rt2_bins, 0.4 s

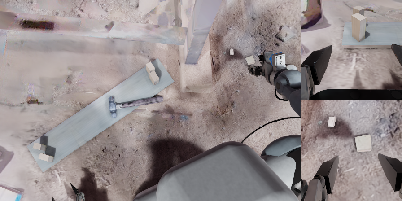R 351 -546 80, 53 -11 -84, -21 -98 -1, 60. L 210 404 133, 91 18 -37, 19 -98 0, 83. Camera 113 70 1455, 20 -9 -97, -43 -91 0

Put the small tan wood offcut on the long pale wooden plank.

0 128 128 128 128 128 128 102 128 128 128 128 128 128 47
